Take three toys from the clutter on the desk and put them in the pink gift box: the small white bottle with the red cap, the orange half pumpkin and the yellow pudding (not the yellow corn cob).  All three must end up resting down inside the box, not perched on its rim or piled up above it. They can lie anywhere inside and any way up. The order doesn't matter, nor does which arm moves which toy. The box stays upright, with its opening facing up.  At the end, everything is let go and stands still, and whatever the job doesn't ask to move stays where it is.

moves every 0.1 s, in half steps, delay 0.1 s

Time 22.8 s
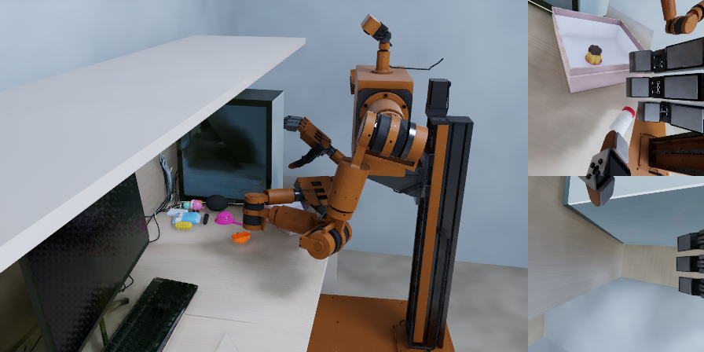C520 R525678802443582508539535415114e644650833 L546697674468590531539483591029e548669600

L487432545
L487432547
L492460528
L497488509e490496500
Le495500491
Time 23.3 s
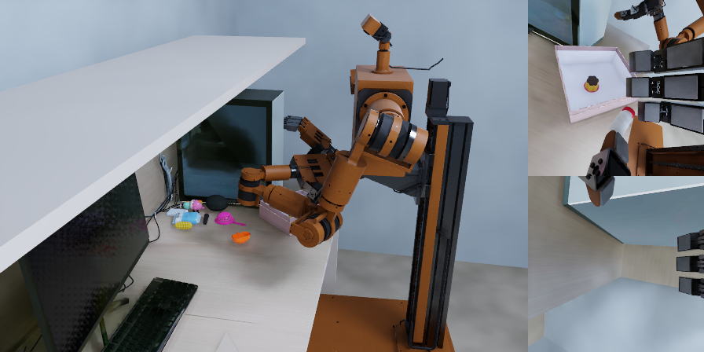C520 R525678802443582508539535415114e644650833 L544683684467589532539482590029e543665609

hold
hold
hold
L495500509498496498500e499498504
L482502531493488491500e491490518
L471504559483480484500e481476535
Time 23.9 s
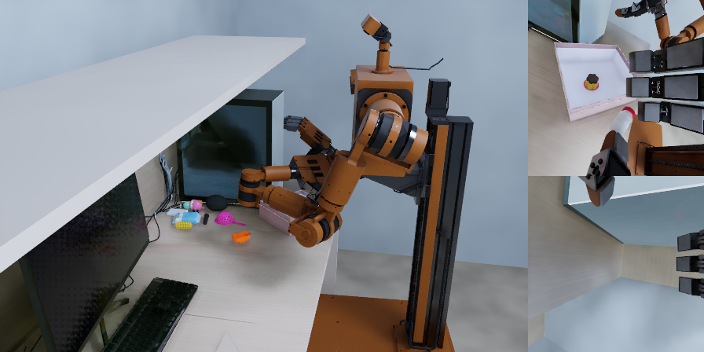C520 R525678802443582508539535415114e644650833 L543684685468590529537483592029e542664609

L462508581476472477500e473466551
L463510591472470476500e473458559
L471514591468472475500e473452561
L482514584468474477500e477450558
L492514570471478480500e482454551
